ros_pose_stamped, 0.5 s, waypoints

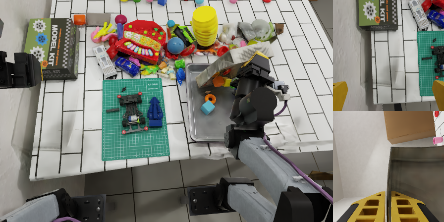R 347 -310 252, 91 -39 14, 21 15 -97, 2. L 274 275 305, 47 1 -88, 1 -100 -1, 93. Camera 11 -1 695, 39 -10 -92, -8 -99 8
right_pose: {position: {x: 0.3472, y: -0.3103, z: 0.2525}, orientation: {x: -0.297, y: 0.584, z: -0.582, w: 0.482}}
right_gripper: {position: 0.0022}
left_pose: {position: {x: 0.2736, y: 0.2750, z: 0.3054}, orientation: {x: -0.970, y: -0.005, z: -0.244, w: 0.005}}
left_gripper: {position: 0.0930}

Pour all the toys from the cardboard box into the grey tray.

right_pose: {position: {x: 0.3023, y: -0.3357, z: 0.2686}, orientation: {x: -0.133, y: 0.550, z: -0.602, w: 0.563}}
right_gripper: {position: 0.0012}
left_pose: {position: {x: 0.2735, y: 0.2749, z: 0.3054}, orientation: {x: -0.970, y: -0.005, z: -0.244, w: 0.004}}
